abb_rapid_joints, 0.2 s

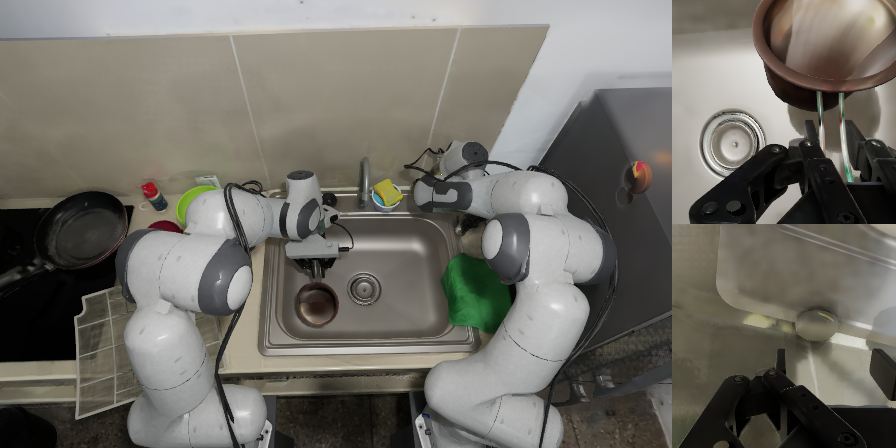R joints -25 32 22 -116 -9 168 -18, 697 -302 102, 39 11 -91, -28 96 0, 68. L joints 0 21 -22 -127 -8 127 -14, 406 60 69, -39 -9 -92, 5 99 -11, 25. Camera -83 14 1208, 50 -1 -87, -3 -100 -1
T_ROB_R: MoveAbsJ [-25.2,31.5,21.7,-115.7,-8.6,167.8,-17.9], vmax, fine, tool0;
T_ROB_R: g_MoveTo 67.6;
T_ROB_L: MoveAbsJ [-0.2,20.5,-22.4,-127.2,-7.8,127.4,-14.3], vmax, fine, tool0;
T_ROB_L: g_MoveTo 25.3;

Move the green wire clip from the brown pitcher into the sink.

T_ROB_R: g_MoveTo 67.9;
T_ROB_L: MoveAbsJ [-0.6,22.1,-22.2,-125.5,-6.4,127.2,-14.8], vmax, fine, tool0;
T_ROB_L: g_MoveTo 24.9;
